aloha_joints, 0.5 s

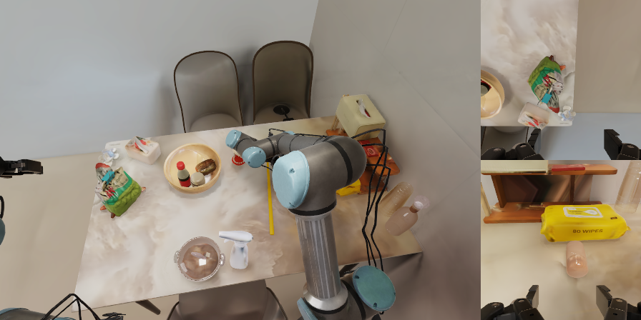R joints 103 -55 96 -111 -139 -65, 574 -351 79, -4 -79 -61, -100 4 0, 69. L joints 71 -127 111 -104 -81 -16, 378 477 452, 52 -1 -85, 0 100 -1, 73. Camera -121 -24 1020, 62 -10 -78, -16 -99 0
[1.240, -2.218, 1.935, -1.815, -1.407, -0.282, 0.84, 1.806, -0.968, 1.677, -1.932, -2.430, -1.129, 0.78]

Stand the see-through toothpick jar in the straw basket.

[1.240, -2.218, 1.935, -1.815, -1.407, -0.282, 0.83, 1.761, -0.980, 1.795, -2.040, -2.471, -1.138, 0.78]
